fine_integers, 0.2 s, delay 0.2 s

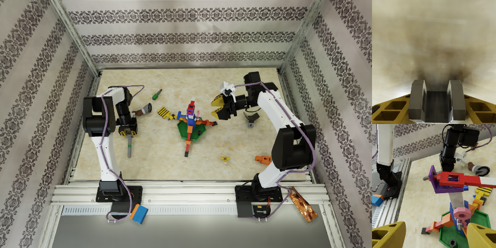R 297 -113 250, -3 94 -34, 95 -8 -31, 57. L 294 303 21, -44 -4 -90, 8 -100 0, 34. Camera -173 -11 966, 49 2 -87, 0 -100 -2
29706,-11288,25032,-16077,-11870,-7962,5676,29438,30330,2056,30351,1239,-7110,3367

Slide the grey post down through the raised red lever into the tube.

29709,-11283,25030,-16073,-11867,-7959,5688,29287,30328,4234,30316,1242,-7278,3
